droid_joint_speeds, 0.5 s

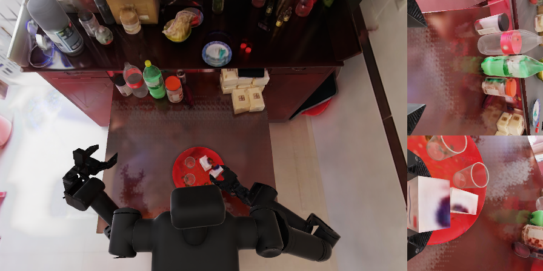R joints 26 -58 24 -143 -36 34 -15, 275 -100 104, 56 48 -67, 65 -76 1, 62. L joints 4 8 46 -129 -30 47 -92, 376 433 233, 74 -34 -58, -40 -91 3, 103. Camera 66 -18 1357, 31 -2 -95, -2 -100 1

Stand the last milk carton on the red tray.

[-0.11, 0.14, 0.26, 0.10, 0.21, 0.00, 0.03, 0.56, 0.00, 0.00, 0.00, 0.00, 0.00, 0.00, 0.00, 0.00]
